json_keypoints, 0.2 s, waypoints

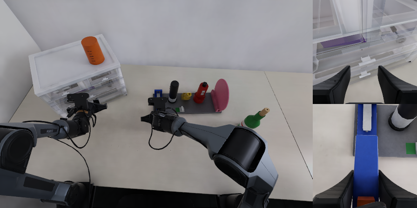R 337 2 54, 50 4 -86, 10 -100 1, 34. L 377 328 102, 84 20 -51, 22 -98 -2, 46. Camera 3 -2 709, 53 3 -85, 7 -100 1
{"right": {"points": [276.7, -2.8, 157.7, 334.3, 28.6, 53.7, 339.5, -25.1, 54.3]}, "left": {"points": [276.6, 304.5, 162.8, 384.1, 295.9, 100.8, 369.9, 360.2, 102.2]}}

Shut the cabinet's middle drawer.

{"right": {"points": [276.8, -2.9, 157.7, 336.0, 11.6, 53.9, 338.0, -8.3, 54.1]}, "left": {"points": [288.0, 309.7, 166.3, 396.5, 300.7, 106.1, 382.3, 364.8, 106.7]}}
